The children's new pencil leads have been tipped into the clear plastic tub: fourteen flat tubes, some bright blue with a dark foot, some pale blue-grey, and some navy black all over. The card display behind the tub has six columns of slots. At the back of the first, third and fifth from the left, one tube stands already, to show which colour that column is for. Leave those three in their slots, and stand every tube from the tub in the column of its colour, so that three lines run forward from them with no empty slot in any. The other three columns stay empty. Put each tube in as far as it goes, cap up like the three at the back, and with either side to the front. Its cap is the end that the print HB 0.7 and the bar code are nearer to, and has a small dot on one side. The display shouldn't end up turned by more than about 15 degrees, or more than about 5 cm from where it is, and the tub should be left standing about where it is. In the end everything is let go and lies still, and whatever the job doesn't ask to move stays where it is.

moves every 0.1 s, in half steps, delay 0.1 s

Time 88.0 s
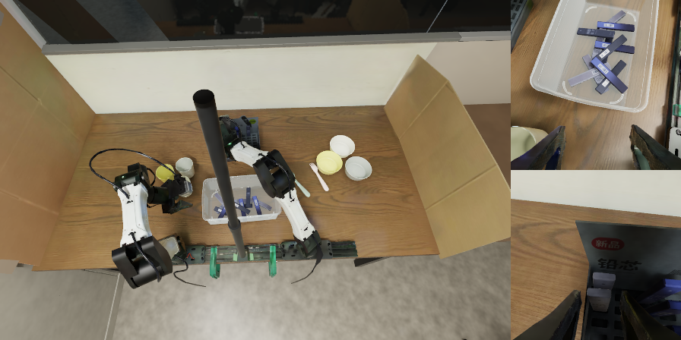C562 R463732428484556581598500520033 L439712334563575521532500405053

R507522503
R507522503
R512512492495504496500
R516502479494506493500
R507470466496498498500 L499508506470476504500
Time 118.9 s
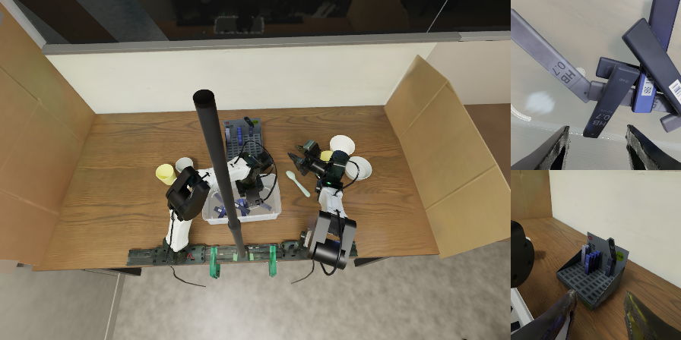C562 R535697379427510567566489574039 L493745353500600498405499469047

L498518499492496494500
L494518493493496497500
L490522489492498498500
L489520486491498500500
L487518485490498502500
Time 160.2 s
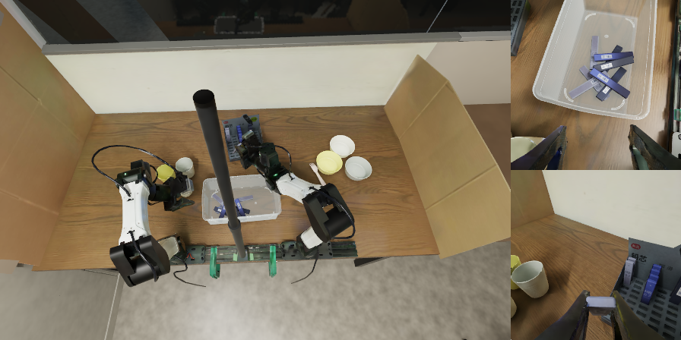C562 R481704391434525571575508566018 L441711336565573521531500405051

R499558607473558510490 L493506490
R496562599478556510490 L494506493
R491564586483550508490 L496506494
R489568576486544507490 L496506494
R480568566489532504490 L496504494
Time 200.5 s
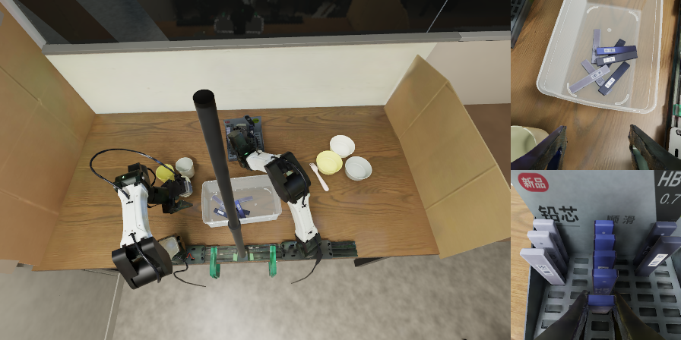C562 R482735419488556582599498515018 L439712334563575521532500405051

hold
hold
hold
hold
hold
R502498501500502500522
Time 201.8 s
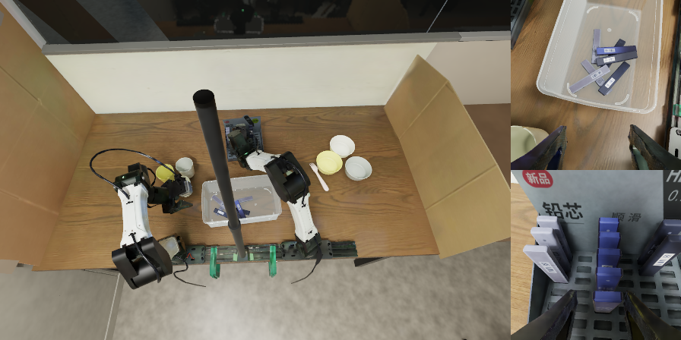C562 R481736419486558581598499517039 L439712334563575521532500405051

R502450468500498500500
R483410461507488510500
R491382463513476519500 L488520501490512522500
R510386465512466526500 L478538501482522544500
R542408467513458524500 L483546512480540563500
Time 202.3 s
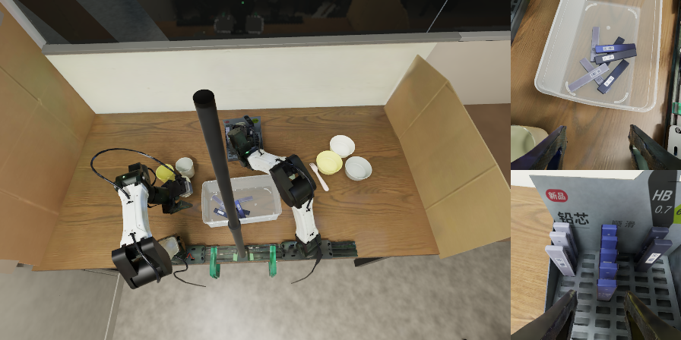C562 R481729415484558580598500520039 L439713334562576520531499405051

R572426469512454521500 L489542528483552574500
R585430455518450517500 L503536546494556579495
R578424441526444516500 L509530557504556581495
R572422416532438512500 L528526573519554582492
R570424400538436509500 L543526584530554578495
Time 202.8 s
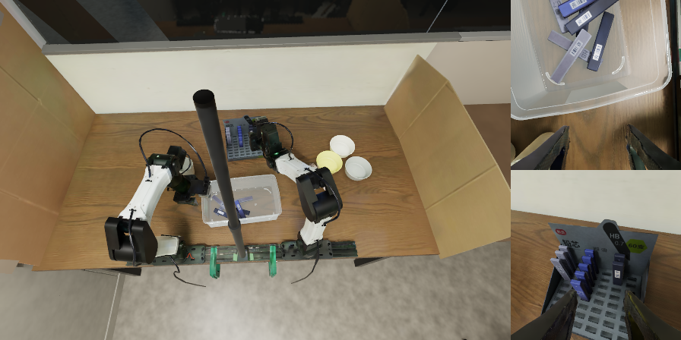C562 R499711411457542580590512542039 L444722339525597492488495401046

R567432379544434505500 L572534582540554565495
R565440365550436501500 L595542575545554554500
R557462359548444496500 L571558542531542538500
R550480358543454493500 L536572512517528530500
R539500383530468492500 L491568491504512524500
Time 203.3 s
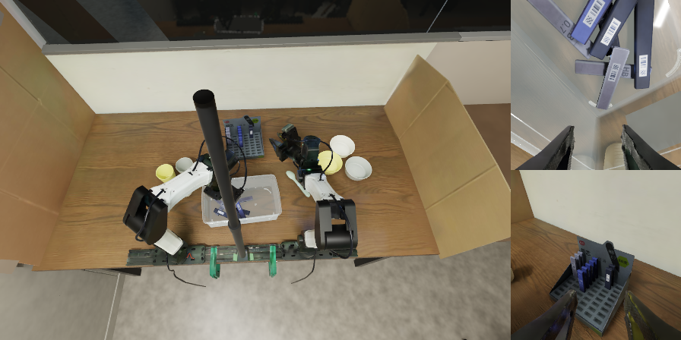C562 R519697393434517574575499567039 L463733349495599510450506413040

R532510407520480494500 L467562476495504524500
R513512440511486494500 L473536487497500516500
R501512461506488496500 L487518500502502510500
R493510472503490497500 L495508506504502506500
R496512476501494498500 L495506506503502508500
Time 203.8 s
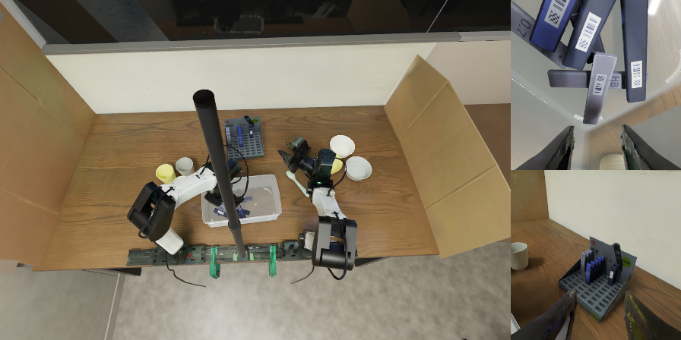C562 R525696382429511569568489572039 L460742346487599507448500415040

R498512479 L495506506503502508500
R498512479 L495506506503502508500
R499510484 L497504505504502506500
R500506491 L500502504
R500504496
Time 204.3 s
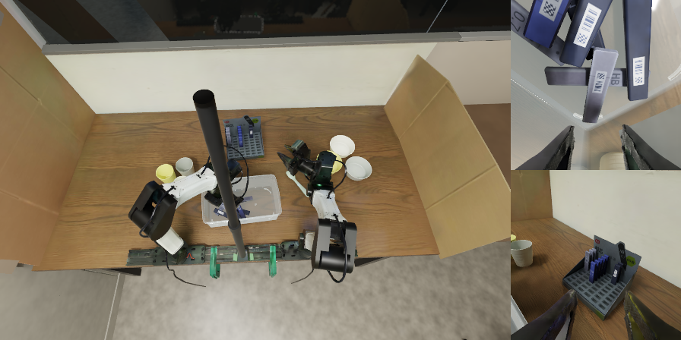C562 R525697379427511568567489574039 L460742346485598508447499415040

hold
hold
hold
hold
L507510510506496501500
L513520519513494501500
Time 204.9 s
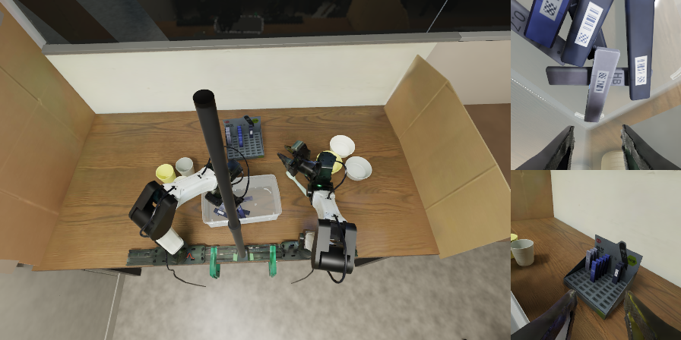C562 R524697379427511567567489574039 L460742347484598510447500415040

L508528506507496503500
L501530489499500506500
L497526488497500505500
L499522493
L496518494
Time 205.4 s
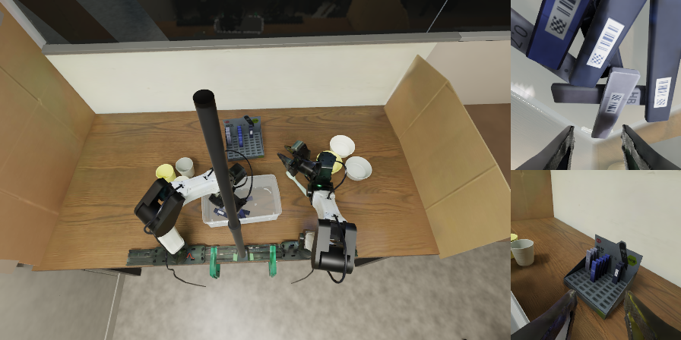C562 R524697379427511567567489574039 L462747348483598513447502415040

L495518491498500504500
L493516490496500505500
L492514490496500505500
L493508492
L495504496
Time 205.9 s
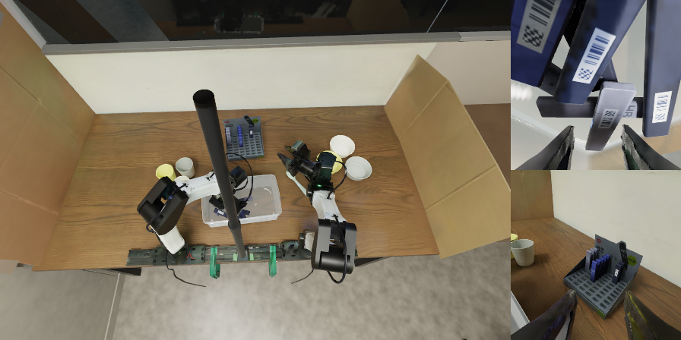C562 R524697379427511567567489574039 L461751346481597512447499415040

hold
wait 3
L498502499499498502495
L498500499499500502495
L500500500500500500492
L500498500500500500492
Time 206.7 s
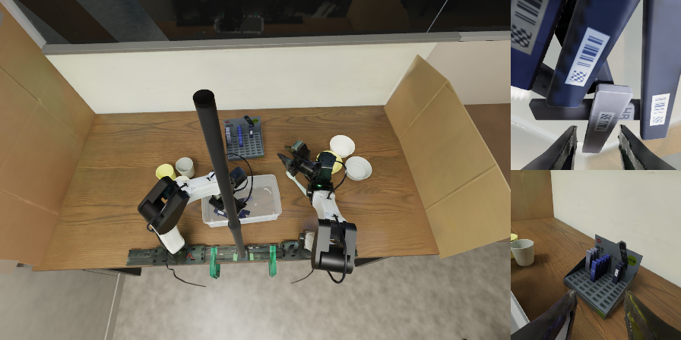C562 R524697379427511567567489574039 L461752346480597511447499415034

L500498500500500500492
L500498500500500500492
L500498500500500500492
L500498500500500500492
L500498500500500500492
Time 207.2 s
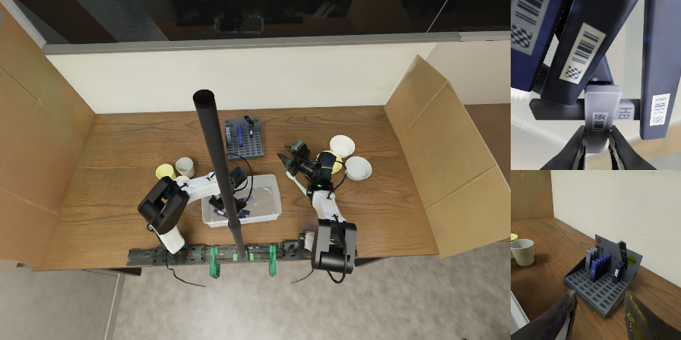C562 R524697379427511567567489574039 L461752346480597511447499415019

L502498501501500498492
L502498501501500498495
L500498500500500500495
L500498500500500500506
hold
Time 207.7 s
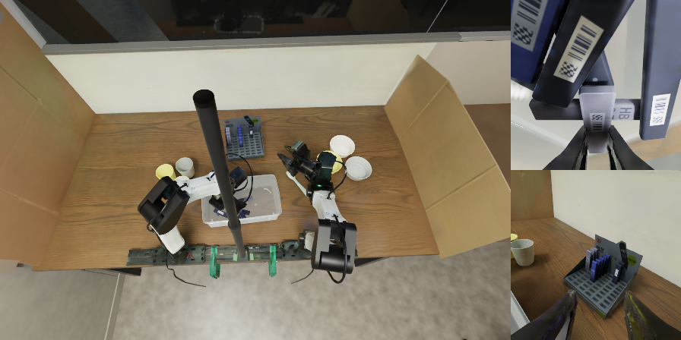C562 R524697379427511567567489574039 L461752346480597511447499415017

L504484506502500496500
L505470509504500495500
L491450491494500504500
L480432477486498511500
R478502485501492498500 L512402488487498499500
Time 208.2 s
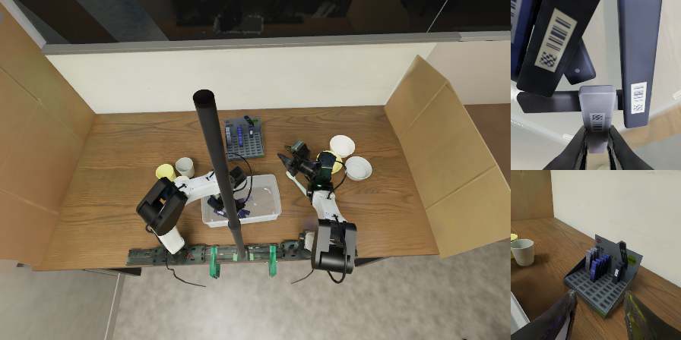C562 R524697379427511567567489574039 L458748343475597506447492415017

R457506469502486496500 L544380500491498482500
R427506444505474494500 L600370527495492438500
R405504425508466493500 L641372539496486403500
R400502412512462492505 L634390529487486386500
R403504404514460493505 L612404519479488384500
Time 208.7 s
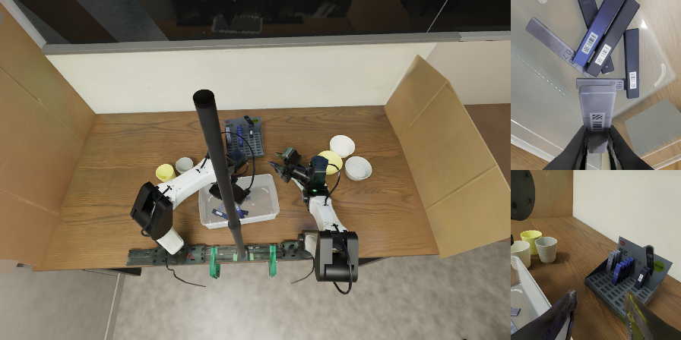C562 R515699371420512559558488581039 L468728345492600501449497414017

R415506403511462494500 L586408514480494391500
R424506403511464494500 L568402514484498398500
R440502419512470497500 L541414510490500421500
R453500434512476499500 L519432507495500440500
R473504463504486500500 L512456497498502462500
